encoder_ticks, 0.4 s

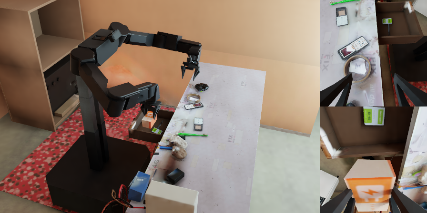R joints -80 38 101 -110 -72 13 86, 354 -155 85, 1 -18 -98, 100 -4 2, 47. L joints 58 -50 -55 64 68 -83 -45, 454 259 131, -2 -71 -71, -100 2 0, 68. Camera 900 -1533 1167, -28 78 -56, 94 33 0
1137,2475,3201,800,1227,2192,3029,47,2707,1482,1427,2776,2823,1104,1534,68

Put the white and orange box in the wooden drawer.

1183,2328,3293,746,1279,2018,2990,5,2709,1487,1435,2756,2817,1096,1536,68
